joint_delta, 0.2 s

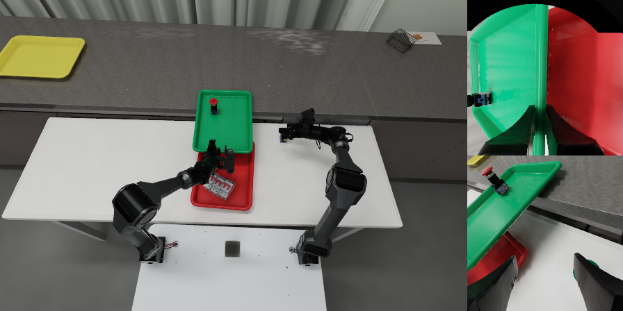R joints -14 115 -80 72 60 -80, 476 -230 140, 49 72 -49, 62 -68 -38, 62. L joints -44 97 -53 79 18 -20, 367 60 117, 76 -21 -62, -63 1 -78, 12. Camera -140 9 1001, 48 -1 -87, 1 -100 2

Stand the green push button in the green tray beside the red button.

R474516484479504382500 L499504499499531498488
